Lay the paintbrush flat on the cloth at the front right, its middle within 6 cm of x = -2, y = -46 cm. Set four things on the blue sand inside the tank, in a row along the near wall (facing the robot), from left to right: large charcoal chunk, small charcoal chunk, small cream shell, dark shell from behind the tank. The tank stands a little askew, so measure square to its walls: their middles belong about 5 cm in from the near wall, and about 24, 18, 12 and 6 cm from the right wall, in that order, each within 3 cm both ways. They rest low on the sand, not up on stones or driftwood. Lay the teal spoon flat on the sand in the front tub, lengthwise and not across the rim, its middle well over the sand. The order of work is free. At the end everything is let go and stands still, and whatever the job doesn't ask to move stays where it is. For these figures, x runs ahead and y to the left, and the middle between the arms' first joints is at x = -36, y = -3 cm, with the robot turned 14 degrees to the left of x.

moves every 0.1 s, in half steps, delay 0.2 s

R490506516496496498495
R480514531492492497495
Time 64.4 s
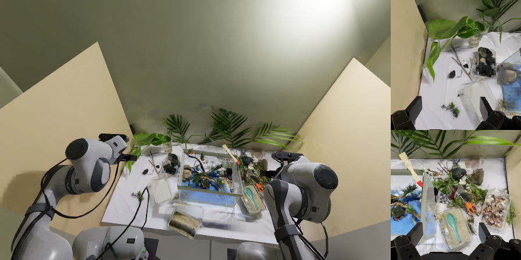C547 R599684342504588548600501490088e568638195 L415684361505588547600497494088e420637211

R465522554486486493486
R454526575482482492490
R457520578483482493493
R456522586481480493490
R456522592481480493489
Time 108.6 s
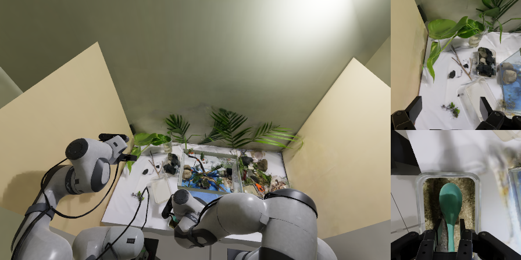C547 R491762306501600497540503592032e560612264 L415684361505588547600497494088e420637211

R545334533503526503500
R557334540502532506500
R562338544502536506500
R563352554501538507500
R563362562498540507500
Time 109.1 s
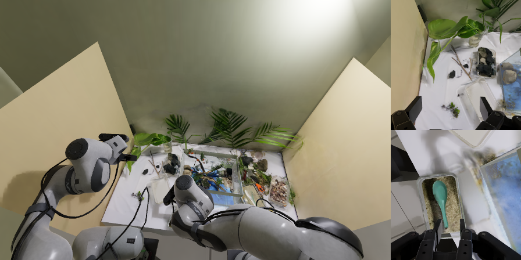C547 R495737313501600498553501585032e571611246 L415684361505588547600497494088e420637211

R554390564498536507500
R545416567497532505500
R538436565495528504500
R527458546494518502500
R525468553496516501500
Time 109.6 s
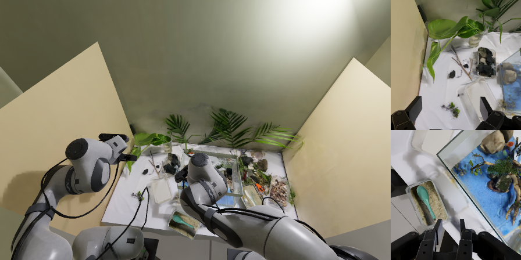C547 R506716327497600501570502571032e577613235 L415684361505588547600497494088e420637211

R523476562496514501500
R526478575496514501500
R520484562494512500500
R520490568493510501500
R519494574493510501500
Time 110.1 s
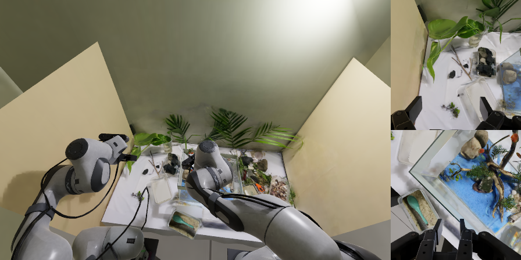C547 R512710339496600502577502563032e575612239 L415684361505588547600497494088e420637211

R523494584493510501500
R517496568496508501500
R517498573496508501500
R516498576496506501500
R519498588496508501500
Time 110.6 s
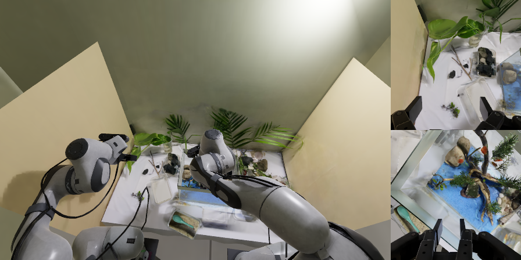C547 R517709352496600501582503558032e573610249 L415684361505588547600497494088e420637211

R514498573496506501500
R515500577496506501500
R518500580496506501500
R521500591497508503500
R517500573497506503500
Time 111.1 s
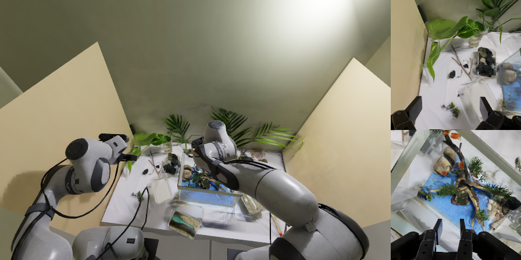C547 R521709366495600501584503553032e571610259 L415684361505588547600497494088e420637211

R516500576496506501505
R518500580496506501505
R520498589496508501500
R517498573496506501500
R518500575496506501500
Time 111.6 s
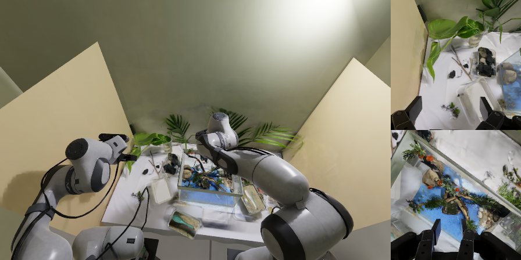C547 R525709380494600502587504549037e570612270 L415684361505588547600497494088e420637211

R519502579494508500500
R521502588494508500500
R518500572494506500500
R518510575496508501500
R521516578497508500500
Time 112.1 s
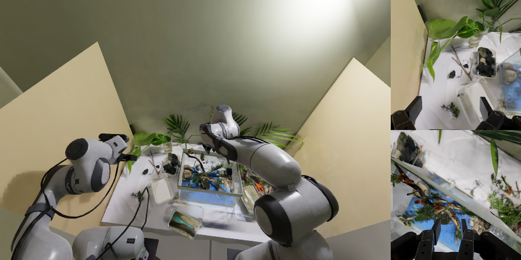C547 R530709394494600502590505544037e570614282 L415684361505588547600497494088e420637211

R524522585497508500500
R520518568496506498500
R521530567494506500500
R523540565494506500500
R527550570497506500500
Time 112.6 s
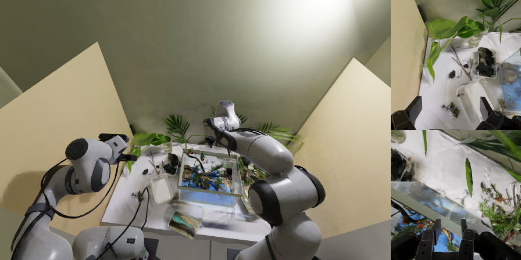C547 R535712408493600502592506540037e570619293 L415684361505588547600497494088e420637211

R520542557
R521552551
R520562549499502498500
R522572550
R516560542
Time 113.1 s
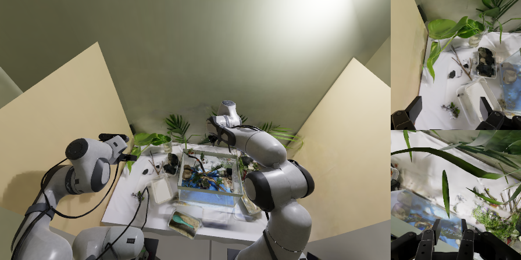C547 R541721417493600500593507536037e570625303 L415684361505588547600497494088e420637211

R517568538
R518574532
R521582530
R517566522
R519572521503494500500
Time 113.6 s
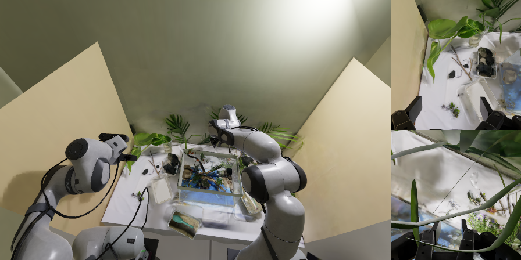C547 R545734422493600499594507533037e571631310 L415684361505588547600497494088e420637211

R521574521503494500500
R524584521503494500500
R520570517503494500500
R517568517503492500500
R513560515502492499500
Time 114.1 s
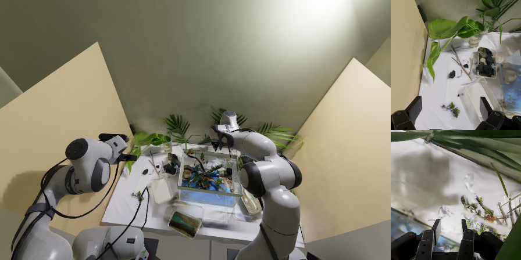C547 R549748425493600500594507532037e572636316 L415684361505588547600497494088e420637211

R512554514502492499500
R510548515502494499500
R512540516503494500500
R508526515504492499500
R508522515504492499500
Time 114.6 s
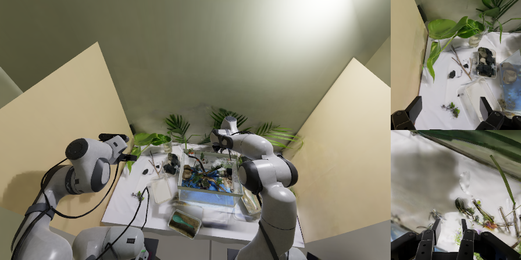C547 R552759426493600499594507532037e573641320 L415684361505588547600497494088e420637211

R505518512502492499500
R505518512502494499500
R505520512502494499500
R506522513502494499500
R506524513503492497500
